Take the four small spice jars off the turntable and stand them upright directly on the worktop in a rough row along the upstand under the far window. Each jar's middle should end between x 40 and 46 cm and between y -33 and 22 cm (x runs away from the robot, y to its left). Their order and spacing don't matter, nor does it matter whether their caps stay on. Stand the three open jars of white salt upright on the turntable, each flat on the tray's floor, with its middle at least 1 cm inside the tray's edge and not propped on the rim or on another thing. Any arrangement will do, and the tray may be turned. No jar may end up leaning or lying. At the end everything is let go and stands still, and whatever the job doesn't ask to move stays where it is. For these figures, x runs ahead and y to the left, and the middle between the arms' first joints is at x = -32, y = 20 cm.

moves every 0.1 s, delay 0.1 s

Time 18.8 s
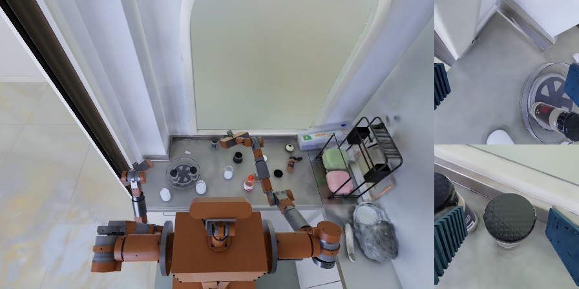C555 R519805477467571562589500546061e575776364 L407793412499583556578466553088e422797332

R458487458500492500500
R456489458500491500500
R455491458500490500500
R455492459500490500500
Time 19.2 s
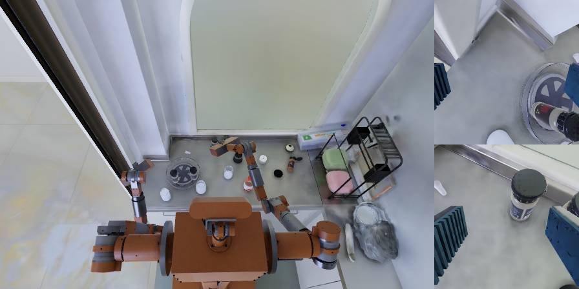C555 R504800462460571558583500556061e570780357 L407793412499583556578466553088e422797332

R455491459500490500500
R454491459501491500500
R454492459500491500500
R453493459500490500500
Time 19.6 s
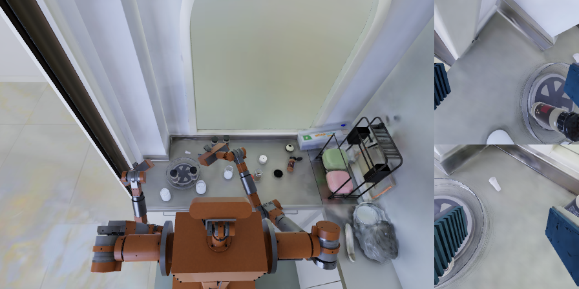C555 R485797444453571552574500567061e562782351 L407793412499583556578466553088e422797332

R454492460500490500500
R453494460500490500500
R452494461500490501500
R455497464500492501500
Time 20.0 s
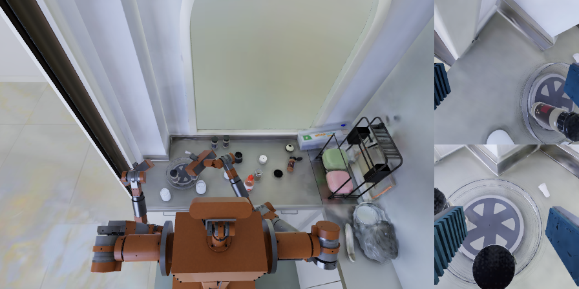C555 R466794426446571545563500577061e554781346 L407793412499583556578466553088e422797332

R458500468500493500500
R468505479500496500500
R478507489
R490505495e501498504
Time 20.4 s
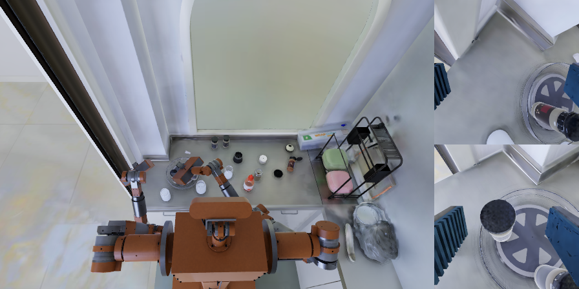C555 R450795414442571540557500582061e547780342 L407793412499583556578466553088e422797332

R498501499e505499507
R502500502
hold
hold
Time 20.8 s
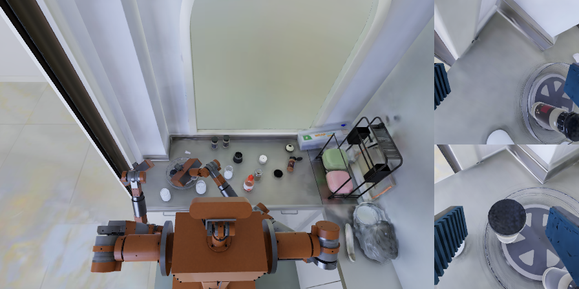C555 R448796413442571540556500583061e547780342 L407793412499583556578466553088e422797332

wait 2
R497510502
R494521504
R492526506
R490525507
R492519505e503497509
